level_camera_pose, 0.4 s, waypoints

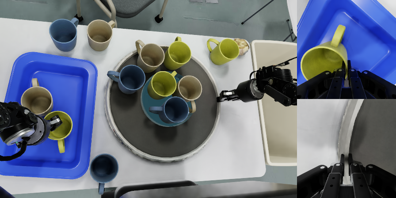R 505 836 206, -24 97 -2, -97 -25 -5, 9. L -127 781 57, 5 100 3, -83 6 -55, 6. Camera 874, 24 95 22, 97 -24 0
R626709301476597498403475495009 L468695264505600503417506445006

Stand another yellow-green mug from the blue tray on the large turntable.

R626709301476597498403475495008 L468695264505600503417506445000
